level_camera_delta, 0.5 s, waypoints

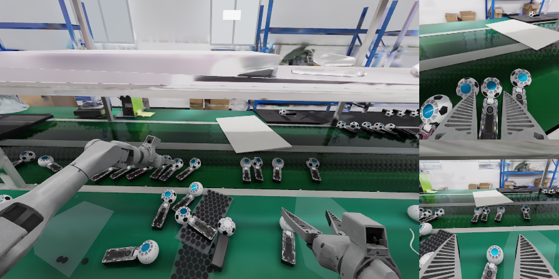R 289 427 326, 2 38 93, 100 2 -3, 119. L -206 538 721, 29 63 72, 93 -1 -37, 53. Base. Camera 632, 1 49 87, 100 -2 0

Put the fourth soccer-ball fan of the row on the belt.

R500500500 L485473464499492501501 B500500500
